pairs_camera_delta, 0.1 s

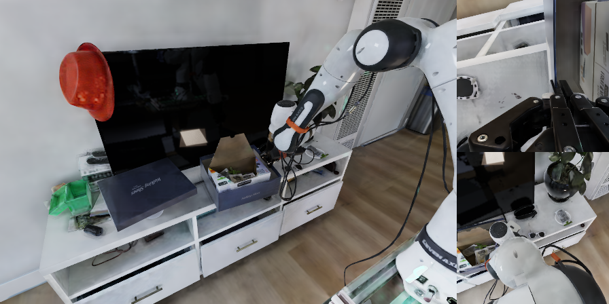R 203 63 1080, -5 73 68, -96 15 -24, 4. Camera 1229, 1 -85 -53

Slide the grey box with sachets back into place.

position x=-4 y=+4 z=+1 rotation rx=-1.0 ry=+1.3 rz=+0.8 grip=-4
